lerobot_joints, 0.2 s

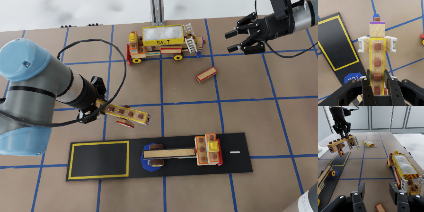R joints 69 -65 82 -74 -34 231, 647 -240 262, 0 88 -47, 100 -1 0, 53. L joints -94 -83 -115 -63 84 -76, 453 174 230, 13 -13 -98, 93 -32 17, 31. Camera 197 -27 807, 40 4 -92, -3 -100 -6
{"right_j1.pos": 69.1, "right_j2.pos": -65.1, "right_j3.pos": 82.1, "right_j4.pos": -73.8, "right_j5.pos": -33.9, "right_j6.pos": 230.9, "right_grip.pos": 61, "left_j1.pos": -94.3, "left_j2.pos": -83.5, "left_j3.pos": -114.5, "left_j4.pos": -63.2, "left_j5.pos": 83.5, "left_j6.pos": -76.4, "left_grip.pos": 36}

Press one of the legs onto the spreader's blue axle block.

{"right_j1.pos": 69.1, "right_j2.pos": -65.1, "right_j3.pos": 82.1, "right_j4.pos": -73.8, "right_j5.pos": -33.9, "right_j6.pos": 230.9, "right_grip.pos": 61, "left_j1.pos": -92.8, "left_j2.pos": -80.6, "left_j3.pos": -118.0, "left_j4.pos": -62.9, "left_j5.pos": 85.2, "left_j6.pos": -66.0, "left_grip.pos": 0}
